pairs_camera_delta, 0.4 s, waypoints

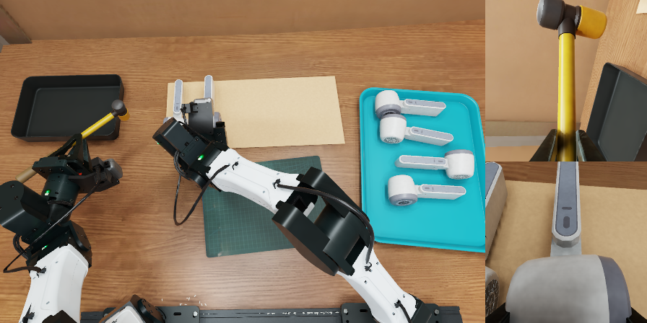R -83 -87 833, 4 -52 86, 99 -7 -8, 51. L -320 -39 669, 5 -85 53, 18 53 83, 13. Camera 801, -2 -35 -94

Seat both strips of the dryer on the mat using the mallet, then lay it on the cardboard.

R: position x=-1 y=+4 z=+15 rotation rx=-0.5 ry=+0.4 rz=-0.1 grip=-11 | L: position x=+0 y=+0 z=+1 rotation rx=+0.2 ry=-0.1 rz=-0.1 grip=-13
